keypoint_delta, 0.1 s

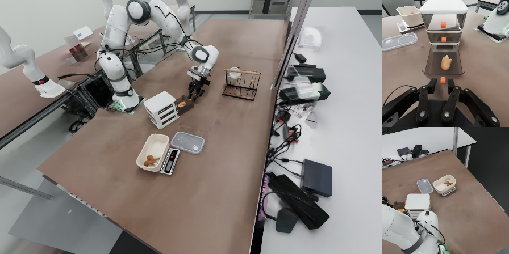R -71 711 876, -50 77 -40, -62 0 78, 31. Camera 744, -8 76 65, 99 10 0

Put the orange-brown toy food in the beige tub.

R484455488526520515521521522
